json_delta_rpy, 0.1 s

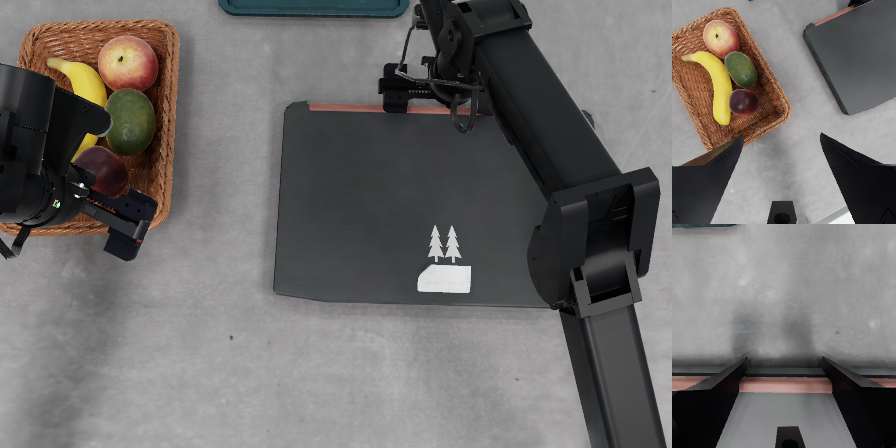R 551 -158 16, 29 2 -96, -2 -100 -2, 84. L 338 213 174, 39 -19 -90, -46 -89 -1, 87. Camera -3 -4 848, 42 -2 -91, -1 -100 1

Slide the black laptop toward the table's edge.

{"right": {"position": {"x": -12.4, "y": -0.2, "z": -1.0}, "rotation": {"roll": -0.1, "pitch": 2.7, "yaw": 0.1}, "grip": 0.95}, "left": {"position": {"x": -11.8, "y": -4.6, "z": -0.4}, "rotation": {"roll": 0.1, "pitch": 0.1, "yaw": -2.4}, "grip": 1.00}}
